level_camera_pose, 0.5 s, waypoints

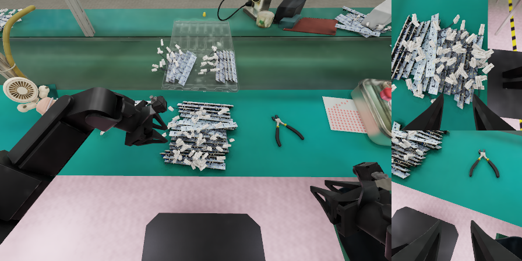R 289 419 87, -23 71 67, 94 0 33, 38. L -94 417 231, 63 77 5, 8 0 -100, 38. Base. Camera 544, -1 87 50, 100 1 0
R572605272477571567594500533038 L477604308563577505508500400038 B500500500

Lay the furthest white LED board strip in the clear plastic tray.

R572605272478572566595500532038 L477604308564577505509500400038 B525500500
